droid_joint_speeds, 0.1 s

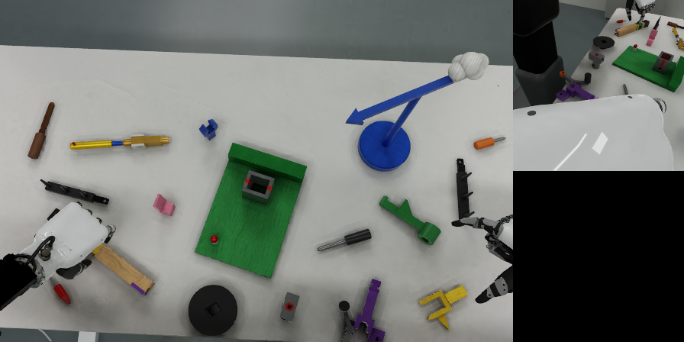R joints 42 -77 16 86 -71 3 44, 322 -299 154, -23 85 -48, 95 30 8, 95, tips -42 98 188, -33 204 188, -48 131 147, -67 136 137, -87 143 129. L joints -65 71 20 -108 111 13 9, 317 289 45, -7 -11 -99, 84 -54 0, 37, tips 17 105 196, 16 175 200, 28 130 154, 49 134 148, 71 139 144. Camera 195 9 956, 30 2 -96, 6 -100 0

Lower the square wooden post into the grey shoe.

[0.00, 0.00, 0.00, 0.00, 0.00, 0.00, 0.00, 0.00, 0.000, 0.000, 0.000, 0.000, 0.000, 0.000, 0.000, 0.000, 0.000, 0.000, 0.000, 0.000, 0.000, 0.000, 0.000, 0.12, -0.15, 0.04, 0.11, 0.06, 0.12, 0.10, 0.65, 0.000, 0.000, 0.000, 0.000, 0.000, 0.000, 0.000, 0.000, 0.000, 0.000, 0.000, 0.000, 0.000, 0.000, 0.000]
